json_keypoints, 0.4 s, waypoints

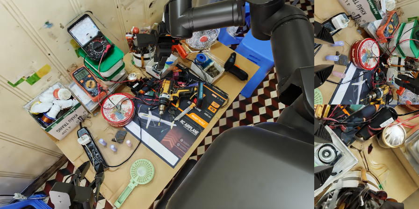R 488 -409 79, 13 16 -98, 75 -66 0, 40. L 367 112 178, 41 -70 -58, -87 -50 0, 38. Camera 160 28 856, 24 -31 -92, -80 -60 0
{"right": {"points": [471.8, -427.4, 196.6, 465.1, -388.9, 79.2, 510.3, -428.6, 79.1]}, "left": {"points": [317.8, 196.1, 247.8, 342.1, 97.3, 178.0, 391.9, 126.1, 178.2]}}

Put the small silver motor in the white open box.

{"right": {"points": [422.6, -442.0, 267.2, 415.9, -403.3, 149.8, 461.6, -443.2, 149.7]}, "left": {"points": [317.8, 196.0, 247.8, 341.7, 97.0, 178.0, 391.9, 126.0, 178.2]}}
